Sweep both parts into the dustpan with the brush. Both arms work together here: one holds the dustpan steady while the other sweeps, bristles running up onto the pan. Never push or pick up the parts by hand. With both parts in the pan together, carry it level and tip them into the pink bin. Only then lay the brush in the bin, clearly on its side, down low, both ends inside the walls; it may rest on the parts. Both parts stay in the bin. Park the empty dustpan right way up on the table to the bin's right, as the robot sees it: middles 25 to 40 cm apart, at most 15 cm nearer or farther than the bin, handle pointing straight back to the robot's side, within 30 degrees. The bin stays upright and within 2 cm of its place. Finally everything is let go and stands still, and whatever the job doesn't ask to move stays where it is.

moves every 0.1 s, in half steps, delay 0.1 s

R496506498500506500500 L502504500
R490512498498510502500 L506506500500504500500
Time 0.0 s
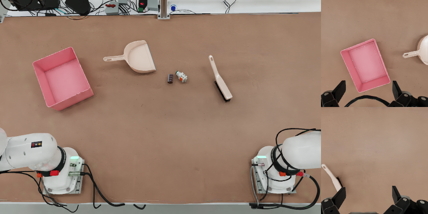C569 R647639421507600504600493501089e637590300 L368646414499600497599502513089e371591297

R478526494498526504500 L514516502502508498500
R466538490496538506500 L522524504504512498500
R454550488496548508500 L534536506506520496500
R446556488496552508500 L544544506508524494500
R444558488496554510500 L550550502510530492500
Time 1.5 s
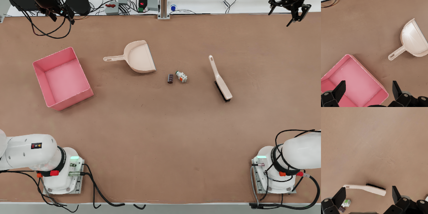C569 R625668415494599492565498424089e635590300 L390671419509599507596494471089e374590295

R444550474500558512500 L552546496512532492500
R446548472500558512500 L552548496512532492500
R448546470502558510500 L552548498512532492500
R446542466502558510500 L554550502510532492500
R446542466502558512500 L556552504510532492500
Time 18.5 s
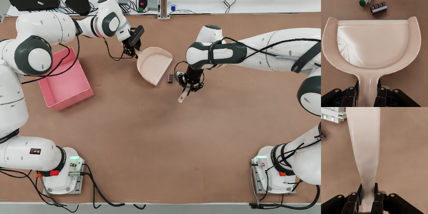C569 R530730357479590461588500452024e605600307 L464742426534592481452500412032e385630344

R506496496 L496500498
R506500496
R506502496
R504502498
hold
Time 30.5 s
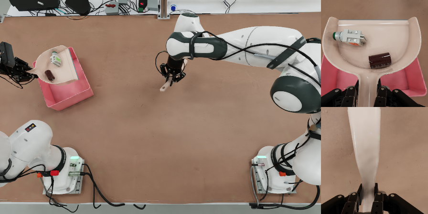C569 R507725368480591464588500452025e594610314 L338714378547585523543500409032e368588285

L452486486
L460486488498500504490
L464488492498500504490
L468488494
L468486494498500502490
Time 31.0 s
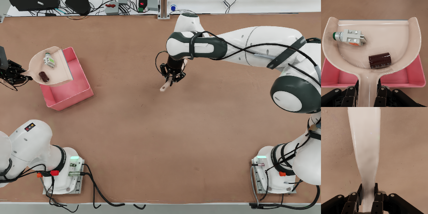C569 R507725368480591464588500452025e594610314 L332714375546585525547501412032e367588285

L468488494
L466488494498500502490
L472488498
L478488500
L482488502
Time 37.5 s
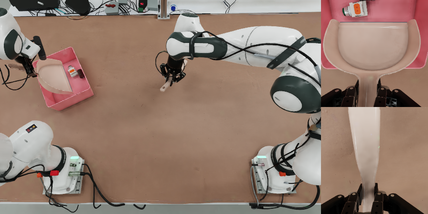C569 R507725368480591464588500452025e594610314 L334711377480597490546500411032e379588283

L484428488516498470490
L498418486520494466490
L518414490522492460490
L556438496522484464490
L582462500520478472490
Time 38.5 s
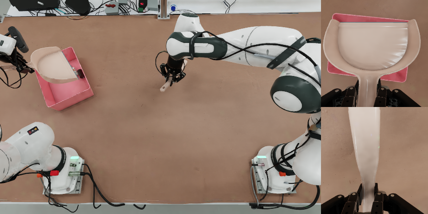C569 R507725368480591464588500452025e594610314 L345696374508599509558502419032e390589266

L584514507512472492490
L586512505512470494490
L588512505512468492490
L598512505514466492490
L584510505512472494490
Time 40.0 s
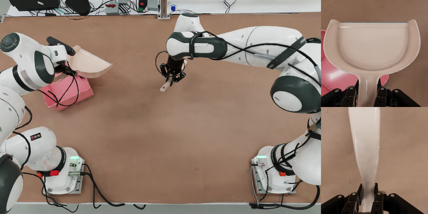C569 R507725368480591464588500452025e594610314 L390705374507596528588507454032e401597247

L598506503514466490490
L586504503512472490490e516518474
L588504503512472490490
L588504503512470490490
L596504505514468490490
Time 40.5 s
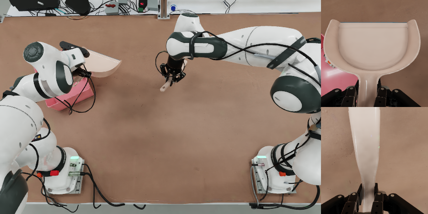C569 R507725368480591464588500452025e594610314 L405709374505594534594507468032e404599244

L586498507512472490490
L592498509512472488490
L596496511512472486490
L604498515512468486490
L590496515512474488490
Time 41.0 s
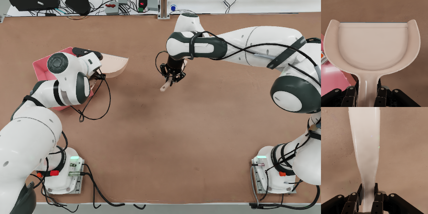C569 R507725368480591464588500452025e594610314 L420712372501592539598506483032e409603242

L582514516510476488490
L576530516510476488490
L576548516510476488490
L566538516508480488490
L558548514506486486490
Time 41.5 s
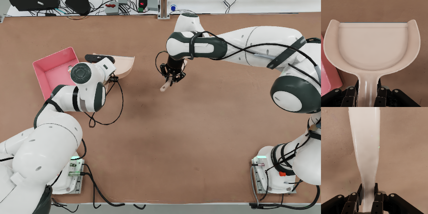C569 R507725368480591464588500452025e594610314 L430720372496590544600506496032e416607243

L550556516504490486490
L546570514502492484490
L548560510500492484490
R498498500502500504490 L552560510500494482490
R496498498502500508490 L556558512500496480490
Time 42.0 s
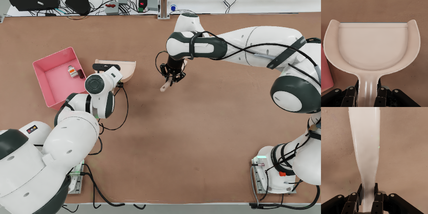C569 R507725368480591464588500452025e595610314 L432734373492588546600509501032e425609254

R494498498504498510490 L556558512502496482490
R482496492508496524490 L554548514500496482490
R472496486514496536490 L552530518500496482490e491486606
R468494478516494546490 L552510522502498482490
R472492472518494550490 L552498518502498482490
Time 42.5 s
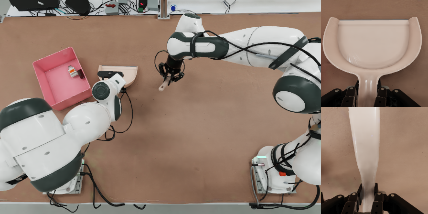C569 R503724368471590466588511454025e596608313 L432749372492589545600508502032e430610271

R476490472520494552490 L550488514500498482490e476480544
R478490474522494552490 L550482510500498482490
R480490476524496550490 L550480508500498484490
R482492478524496550490 L550482508500498486490e488488502
R482492480524496548490 L550482508500498486538
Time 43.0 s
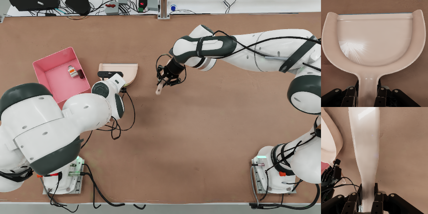C569 R494721364444578473581545461025e600604311 L432751373493589545600506502032e428609279

R484494482524496548490 L550482508500498486538
R484494484524496546490 L550482508500498486538
R484494486524496546490 L548480510502498486529
R482496486524498546490 L540466510502498488519
R478498484522496546490 L526456506502496490507e484484452
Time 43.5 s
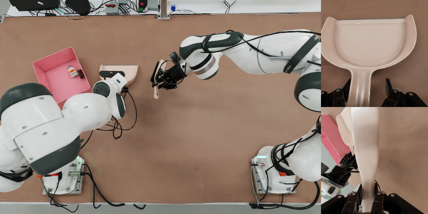C569 R488717360422558478562573472025e603603312 L436750374496589545600504501068e428609278

R480504484518496544490 L512432500500496494510
R480510488516496540490 L502412492500498498507
R482516494514498534490 L494414486500498500507
R482518496512500532490 L486412484498500502505
R480518494512500530490 L484414490494500504506
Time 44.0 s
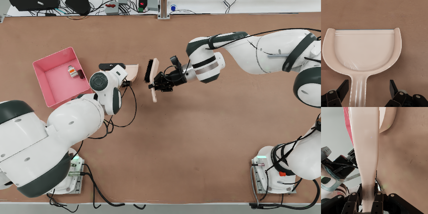C569 R483714356409537480540590484025e604605315 L441737376501590544600498502080e424605266

R480516494512500532490 L480408498490502506505
R476516492514500536490 L480400506482504508500
R472516492516500540490 L482398508474506508500
R476520496512502532490 L486416510478504508500
R454522500512502530490 L492418512476506508500
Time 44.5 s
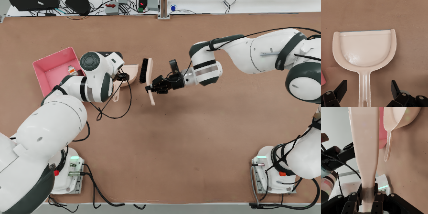C569 R479711353404517478519598493025e602609320 L440721375502595531600498497085e417602256

R430520502512502530490 L492424510472508508500
R422518504510502528490 L492434508474508508500
R410524505508504520490 L492438512476506506500
R402530507504504512490 L492444512476506504500
R394532507504506506490 L494446510474508504500e480478552
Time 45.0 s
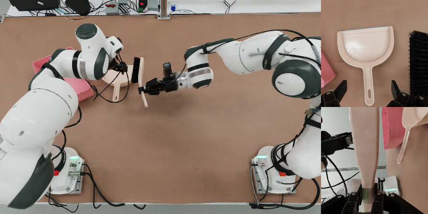C569 R468709351403501476502600498025e598617326 L439709376500599514600501493085e415601258

R412532505502506502490 L496458508480508502500e478478548
R418538508502508498490 L500468508484506498500
R426540510502508496490 L502478504486504496500
R432540514500508496490 L500484500488504498500
R438540514500508494490 L500486500490504498500
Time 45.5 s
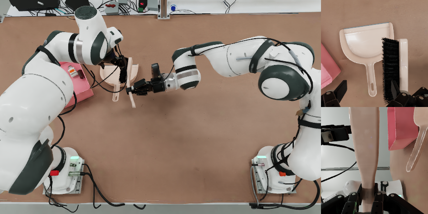C569 R454708350403497475497600500025e591624327 L439703378499600505600502490085e414599263

R446542514498508494490 L500488500492502498500
R454542512496508494490 L500488500492502500500
R460542512496508494490 L498492500494502500500
R464542510494508492490 L498494500
R466542510494508492490 L500496500
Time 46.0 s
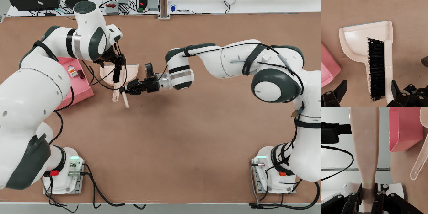C569 R447708350403497475496600502025e588628327 L439701378500600501599501490085e413598266

R468540510494508492490
R468540510496508494490
R474542510496508494490
R480542510496508492490
R484544510496508492490
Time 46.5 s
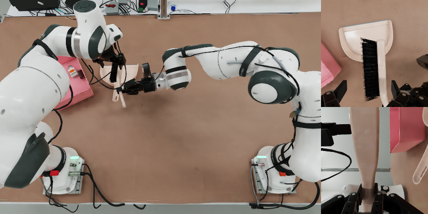C569 R444708350403497475496600502025e586630327 L439701378499600500599501489085e412597266

R486542508494508492490
R488540508494508492490
R488540508494508492490
R490536504496506494490
R492524502
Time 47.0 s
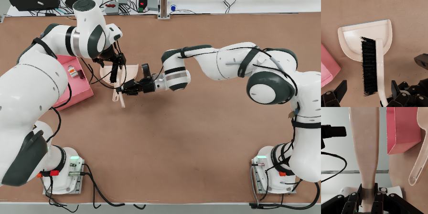C569 R443711351403499477499600501025e585631327 L439701378500600499599500489085e411597267

R496512502
R498502504
R500494504
R502492502
R504494500
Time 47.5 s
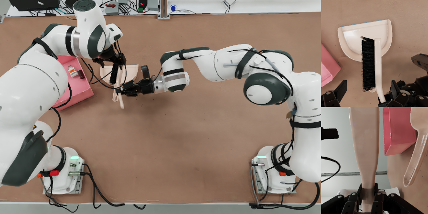C569 R441714352402500479500600499025e584634327 L439701378500600499599500489085e411597267

R504498498
R504498496
R504498496
R504498496
R504498496
R506498498
R506498498
R506498498
R506498498
R506498498
R506498498
R506498498
R504498498
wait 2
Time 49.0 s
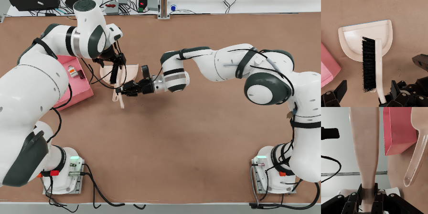C569 R442714352402500479500600499025e584633327 L439701378500600500599500489085e411597267

hold
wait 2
L502510512
L504520524
L506538546
L512550568500498498500
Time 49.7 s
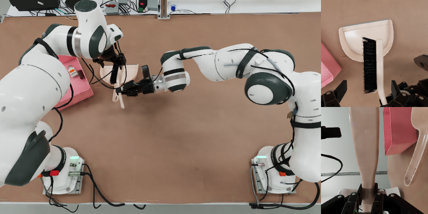C569 R442713351402500479500600500025e584633327 L439702379498600500599502489085e413598269

L516554580
L521552586500498492500
L526540570500498490500
L528530554502500488500
L528520536502500488500
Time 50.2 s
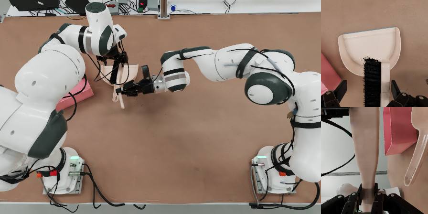C569 R442713351402500479500600500025e584633327 L437714390495600498600505491085e418601282

L528516524504502490500
L526506520506504490500
L524498520506504492500
L522494520506504492500
L520494520506504492500
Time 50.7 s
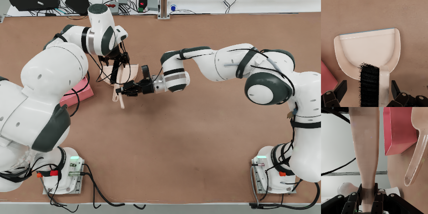C569 R442713351402500479500600500025e584633327 L439718391496600497600504492085e419602286

L518492522506502492460
L518492522506502492460
L514494518506502494460
L510496512504502496460
L504498508502502498460
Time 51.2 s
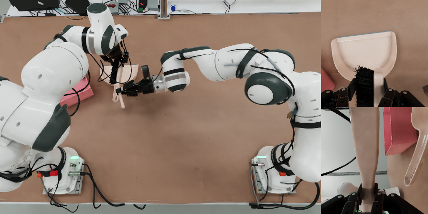C569 R442713352402500479500600500025e584633327 L441717393499600499600501492053e419602286

L502498506502502498460
L500498506500500498460
L500498504500500500460
R498500496 L500498504
R498500496 L498498502
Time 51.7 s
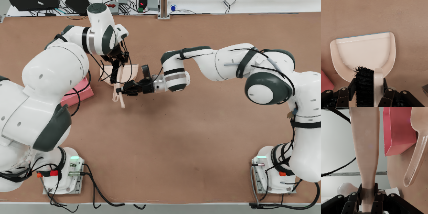C569 R442714352402500479500600500025e584633327 L441717393500600499600500491053e419603286

R498500496
R498500496
R498500496500498502540
R498500496500498502540
R498500496500498502540
R498502498500500500531
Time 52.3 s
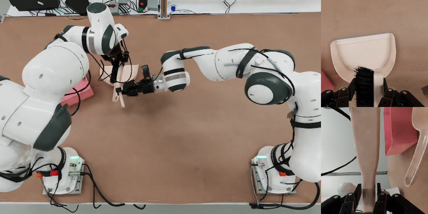C569 R442713351402499478499600500041e584633327 L441717394500600500600500491053e419603286

R500504506500500500518 L502502492
R502504510500502500505 L504502490
R502504510 L504502490
R502504510 L504502490
R502504510 L502502492
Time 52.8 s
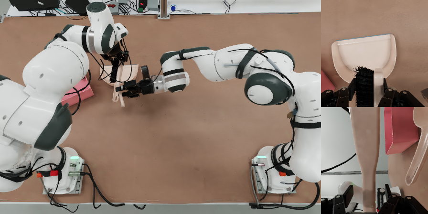C569 R441713351402499478499600500065e584633327 L441717395499600500600501491053e419603287

R502504508 L502500492
R500502504 L500500494
L500500494
L498500496
R508498502
